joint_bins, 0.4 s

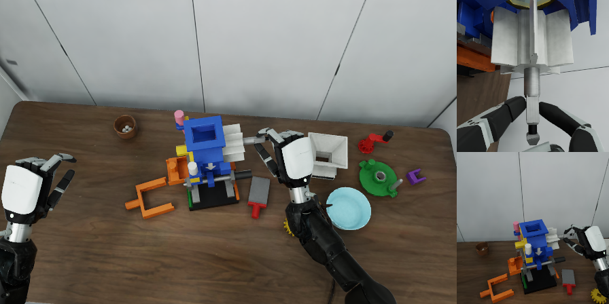R joints -34 -30 45 10 -26 5 -42, 540 -93 192, 64 67 -38, 44 9 89, 12, tips 0 139 178, -5 168 174, -16 123 108, -30 128 112, -51 130 118. L joints 4 40 13 -27 35 -3 2, 407 321 248, 66 -46 -59, 54 -26 80, 19, tips 44 143 166, 43 179 163, 39 129 100, 54 131 101, 76 130 103. Camera 102 -56 1005, 44 4 -90, 8 -100 0

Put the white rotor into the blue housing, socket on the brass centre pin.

128 131 129 125 126 133 129 0 128 128 128 128 128 128 128 128 128 128 128 128 128 128 128 128 128 128 128 128 128 128 64 128 128 128 128 128 128 128 128 128 128 128 128 128 128 128
